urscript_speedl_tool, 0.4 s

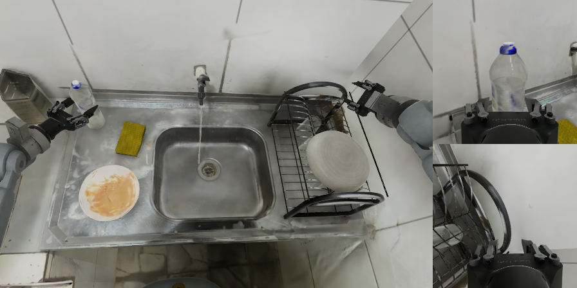R 485 591 526, -2 60 80, 34 -75 57, 44. L -327 741 519, 44 24 86, 89 0 -45, 68. Camera 864, 11 88 47, 99 -12 0

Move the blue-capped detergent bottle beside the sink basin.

speedl(in_tool([0.000, 0.000, 0.000, 0.00, 0.00, 0.00]), a=5) # right
rq_move(146) # right
speedl(in_tool([0.006, 0.001, 0.003, 0.00, 0.00, 0.00]), a=5) # left
rq_move(203) # left
